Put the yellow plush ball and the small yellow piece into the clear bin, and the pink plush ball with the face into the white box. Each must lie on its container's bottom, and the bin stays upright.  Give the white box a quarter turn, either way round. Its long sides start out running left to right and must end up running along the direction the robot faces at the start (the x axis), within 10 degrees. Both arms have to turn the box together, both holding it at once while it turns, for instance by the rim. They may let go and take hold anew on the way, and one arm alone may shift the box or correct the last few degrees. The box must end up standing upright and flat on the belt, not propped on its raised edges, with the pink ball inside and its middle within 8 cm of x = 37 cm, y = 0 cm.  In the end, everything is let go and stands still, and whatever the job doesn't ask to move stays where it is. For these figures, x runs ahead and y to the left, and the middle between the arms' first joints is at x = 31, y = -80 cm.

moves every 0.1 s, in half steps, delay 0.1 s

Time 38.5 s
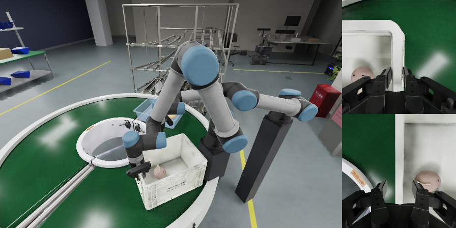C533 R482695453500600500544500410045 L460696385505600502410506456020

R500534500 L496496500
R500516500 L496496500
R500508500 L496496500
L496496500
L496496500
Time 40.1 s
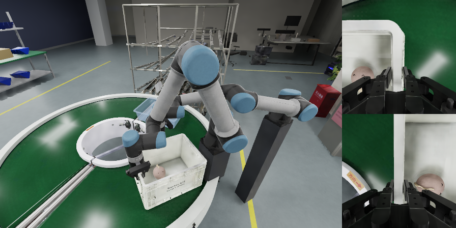C533 R482698453500600500544500410016 L459695385503600501410504456020

R500470496500514500490 L468482506496512507490
R500474496499520502490 L452488512497520505490
R500476491499530502490 L428494520498530504490
R499478488499540502490 L408496528499540502490
R501480480499550502490 L389500538499550502490
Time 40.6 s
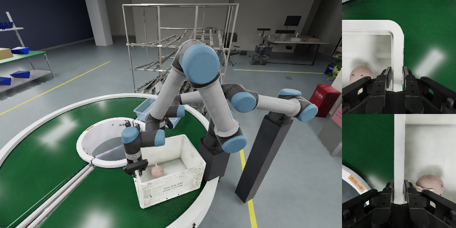C533 R482697453501600500535500406016 L452693387500600500406500465020

R503482472500558500490 L377502546500558500490
R504482462500562500490 L373502553500564500490
R505482453500566500490 L373504557500566500490
R510486445500568500490 L383504560500568500490
R512488436500568500490 L391506562500568500490
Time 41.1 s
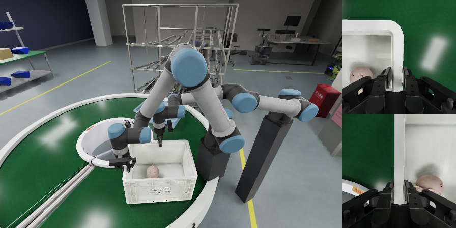C533 R483696448501600500504500400016 L434692395500600500400500496020

R515490429500568500490 L404506566499570502490
R515490425500568500490 L414506569499570502490
R518492424499568502490 L428506573497570501490
R519492422499568502490 L437506578498570499490
R519492422499568502490 L451508585498570499490
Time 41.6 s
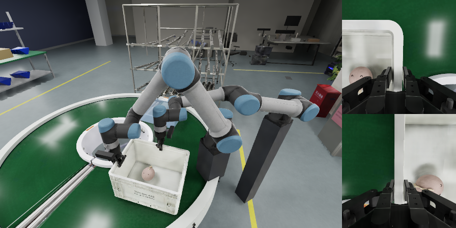C533 R485696438501600500468500405016 L421692405500600500405500532020

R518490424500568500490 L461508592498570499490
R521488423500570500490 L475506595500570500490
R521488423500570500490 L487506598500568500490
R521490423500570500490 L502506599500568500490
R523490422499568502490 L514508601500568500490
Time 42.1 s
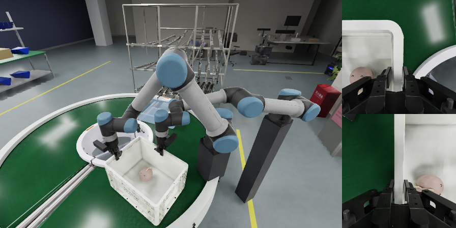C533 R488696427501600500436500423016 L416692419500600500423500563020

R523490427499564502490 L526506596500566500490
R521490430499560502490 L533504590499562502490
R518492437499552502490 L538506577499554502490
R516492445499546502490 L537508565499546502490
R513500457499534502490 L530514548499536502490
